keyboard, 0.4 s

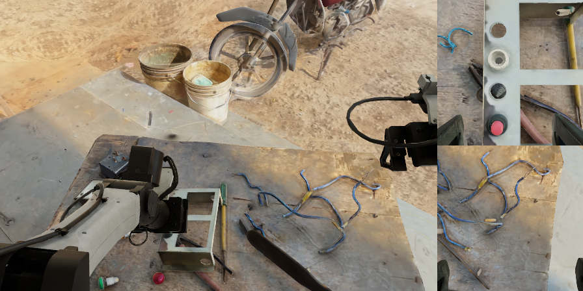R 325 414 412, -3 87 49, 100 2 3, 98. L -108 632 445, 17 87 46, 99 -14 -10, 67. Camera 737, 0 68 73, 100 0 0

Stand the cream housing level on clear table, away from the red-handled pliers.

L> a2 f14 w5 x2
